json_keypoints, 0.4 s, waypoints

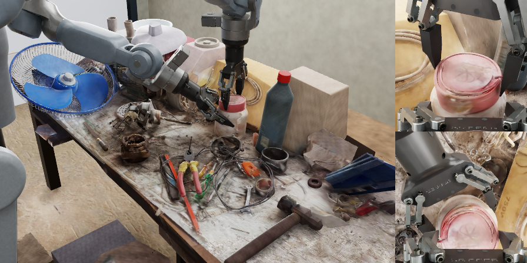R 641 -138 100, 0 0 -100, 94 34 0, 77. L 642 -141 51, 60 -56 -57, -68 -73 0, 89. Camera -109 -893 627, 55 66 -51, 77 -64 0
{"right": {"points": [640.6, -137.6, 219.6, 595.1, -154.6, 99.5, 686.7, -121.3, 99.6]}, "left": {"points": [569.6, -74.7, 120.4, 604.6, -181.5, 51.5, 678.7, -101.4, 51.5]}}

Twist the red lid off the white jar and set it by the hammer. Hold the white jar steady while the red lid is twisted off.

{"right": {"points": [641.4, -136.7, 219.7, 623.2, -158.2, 99.6, 659.6, -114.8, 99.7]}, "left": {"points": [569.4, -74.8, 120.4, 618.6, -166.4, 51.5, 664.6, -116.5, 51.5]}}
